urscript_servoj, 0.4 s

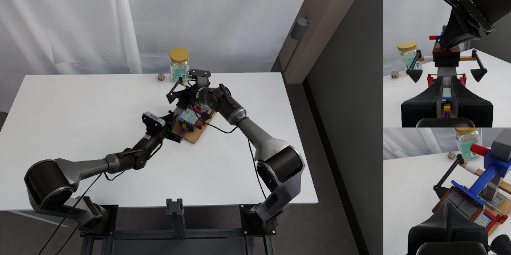R joints 16 98 -84 5 35 24, 403 -28 253, 58 44 -69, 22 -90 -39, 0. L joints -42 88 -36 -27 -38 18, 323 19 223, 83 -53 -19, -53 -84 0, 11. Camera -142 -38 951, 50 -1 -87, -1 -100 1
servoj([0.2723, 1.7084, -1.4579, 0.0942, 0.6131, 0.4158]) # right
rq_move(255) # right
servoj([-0.7276, 1.5297, -0.6265, -0.4700, -0.6612, 0.3169]) # left
rq_move(226) # left

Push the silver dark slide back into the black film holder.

servoj([0.2721, 1.6746, -1.6127, 0.0679, 0.8503, 0.4145]) # right
rq_move(255) # left
